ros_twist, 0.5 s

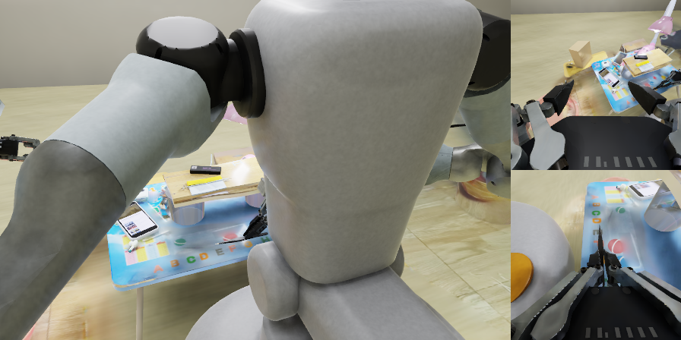R 280 41 29, 0 76 -65, 100 0 0, 9. L 297 455 310, 74 -31 -60, -38 -92 1, 92. Camera -473 299 663, 81 -30 -49, -35 -94 0

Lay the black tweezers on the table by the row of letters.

right_twist: {linear: {x: 0.000, y: 0.000, z: -0.023}, angular: {x: 0.00, y: 0.00, z: 0.00}}
right_gripper: {position: 0.000}
left_twist: {linear: {x: 0.000, y: 0.000, z: 0.000}, angular: {x: 0.00, y: 0.00, z: 0.00}}
left_gripper: {position: 0.092}
